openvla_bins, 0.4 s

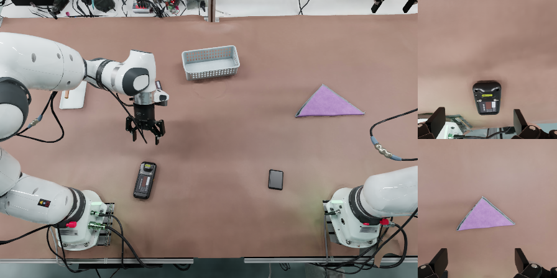R 556 -393 770, 3 45 89, 100 1 -4, 88. L -250 15 994, -8 87 49, 98 15 -11, 88. Camera 1036, 0 -35 -94

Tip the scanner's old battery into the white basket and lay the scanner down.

128 128 128 128 128 128 255 122 170 129 117 121 133 255
